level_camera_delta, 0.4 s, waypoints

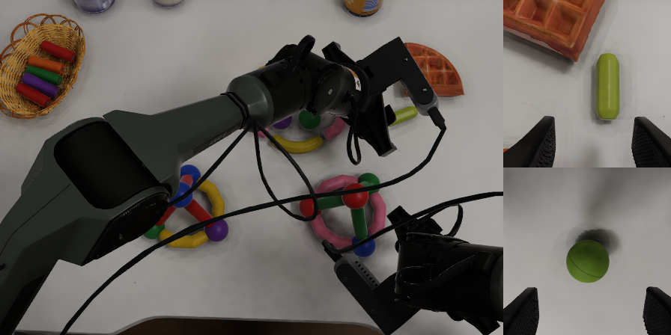R 231 729 144, 35 92 20, -57 5 82, 61. L 169 743 376, 52 81 27, 40 5 -91, 44. Camera 805, -1 93 36, 100 1 0

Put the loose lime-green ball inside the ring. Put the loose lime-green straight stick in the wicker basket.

R500500500500500500501 L512495494500503498501
